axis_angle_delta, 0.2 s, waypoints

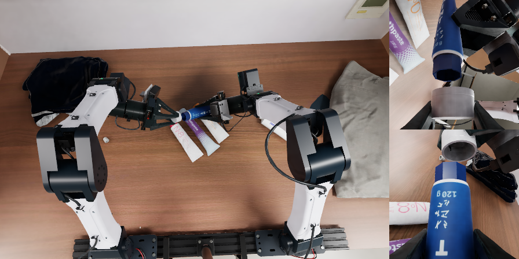R 405 -1 103, -4 97 -25, 83 18 53, 36. L 367 86 146, -9 -93 -35, 22 -36 91, 32. Camera 72 27 796, 36 -1 -93, -4 -100 -1

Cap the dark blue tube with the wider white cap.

right position: 0.1 0.0 0.0; rotation: -0.33 -0.72 -0.61 0.5; gripper: 1.7
left position: -0.1 -0.5 -0.5; rotation: -0.99 0.08 -0.09 0.6; gripper: 2.1
